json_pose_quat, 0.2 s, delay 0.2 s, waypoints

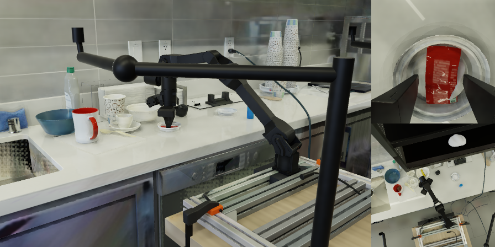R 458 122 18, 5 -2 -100, 74 -67 5, 46. Camera -594 855 397, 76 -59 -28, -61 -79 0
{"arm": {"position": [0.458, 0.122, 0.018], "rotation": [0.020, 0.913, 0.408, 0.017], "gripper": 0.046}}

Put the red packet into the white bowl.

{"arm": {"position": [0.459, 0.122, 0.014], "rotation": [0.021, 0.913, 0.408, 0.010]}}
